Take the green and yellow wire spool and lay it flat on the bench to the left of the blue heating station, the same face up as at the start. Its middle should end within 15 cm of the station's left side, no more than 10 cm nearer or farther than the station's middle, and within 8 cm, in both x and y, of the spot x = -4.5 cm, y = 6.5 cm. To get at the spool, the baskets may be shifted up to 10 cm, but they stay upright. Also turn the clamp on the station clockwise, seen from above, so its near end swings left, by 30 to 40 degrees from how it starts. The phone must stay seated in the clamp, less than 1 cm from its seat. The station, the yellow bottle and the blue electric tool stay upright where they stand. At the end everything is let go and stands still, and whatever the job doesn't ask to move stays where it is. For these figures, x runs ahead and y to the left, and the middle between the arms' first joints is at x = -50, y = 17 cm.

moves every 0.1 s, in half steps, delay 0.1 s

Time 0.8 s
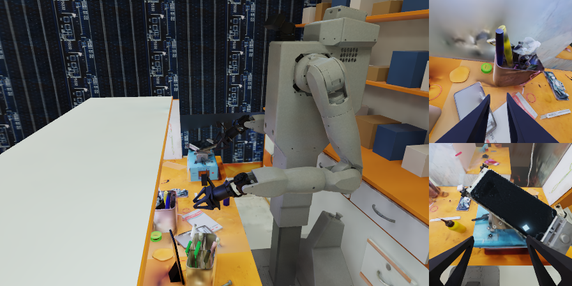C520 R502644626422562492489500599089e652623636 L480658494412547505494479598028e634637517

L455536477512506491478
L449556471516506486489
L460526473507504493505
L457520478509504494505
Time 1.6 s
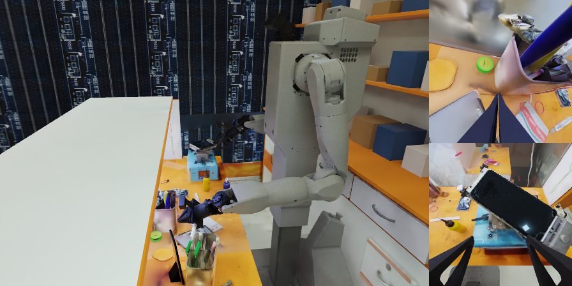C520 R502644626422562492489500599089e652623636 L465674489420555522497459591001e614640508

L465518488502504497500
L469522497503502495500
L472514499504502498500
L476508493
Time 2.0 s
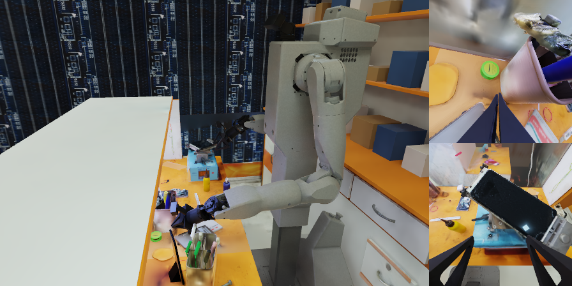C520 R502644626422562492489500599089e652623636 L461678488421557524498458591001e608639504

L481504493501502498500e481496474
L483506494e484494472
L484506495499502497500
L484504483
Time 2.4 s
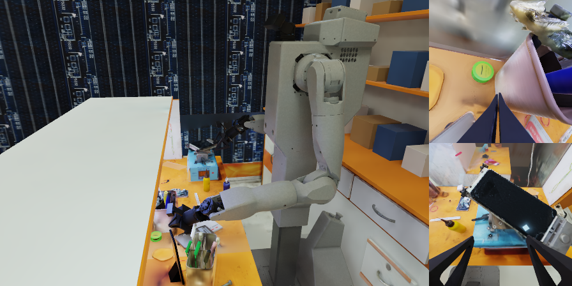C520 R502644626422562492489500599089e652623636 L458680492423557528499454589001e605639503

L484502483500500500500
L488500485
L493496489
L495494490e497496482
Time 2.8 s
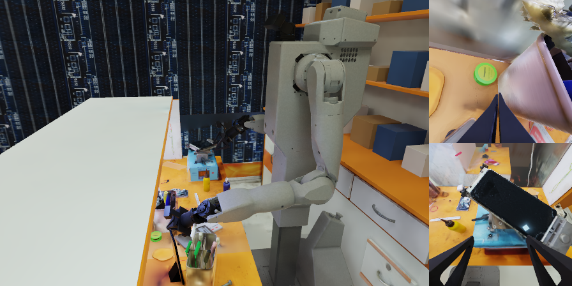C520 R502644626422562492489500599089e652623636 L456682491423557529499454589001e602639502

L496494491e499496483
L498494485
L497496489
L497496493
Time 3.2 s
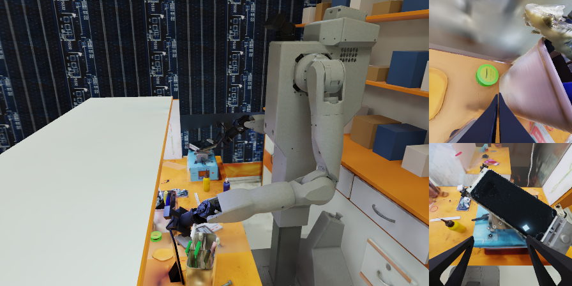C520 R502644626422562492489500599089e652623636 L456681489423557528499454589001e602639500

L498498496
L498498496
hold
hold
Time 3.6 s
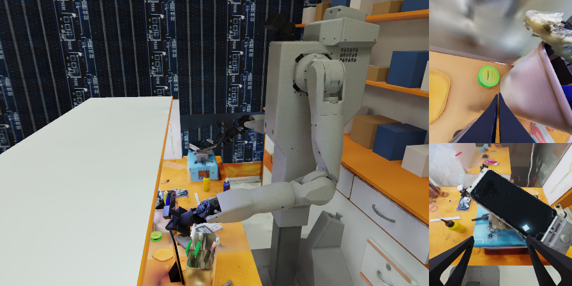C520 R502644626422562492489500599089e652623636 L455681488423557528499454589001e602638500

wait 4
L494500517
L485502536
L485500552
L486498557
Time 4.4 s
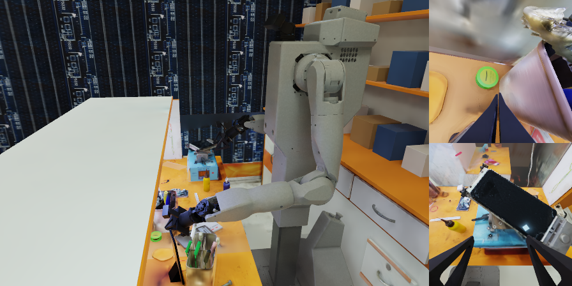C520 R502644626422562492489500599089e652623636 L453681492423558527498456590001e601639501

L491498558
L494500555
L497502559e501502510
L500502547505504499500e502500501
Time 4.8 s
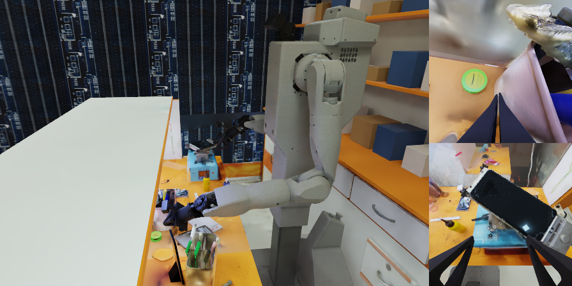C520 R502644626422562492489500599089e652623636 L452681498422558524496457590002e600639505

L500500538504504498500
L499500525
L498500527
L497500531
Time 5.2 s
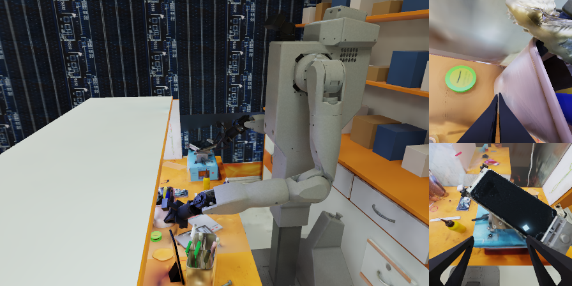C520 R502644626422562492489500599089e652623636 L451681501423558525496457590002e600639506

L498500534
L499500537e501500498
L500500538504504500500e502500497
L500500531504506500500
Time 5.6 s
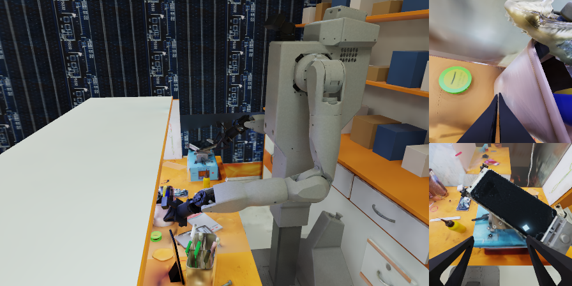C520 R502644626422562492489500599089e652623636 L451681505423558525496457590002e600639506

L501500517
L502498515
L502498515
L502500515
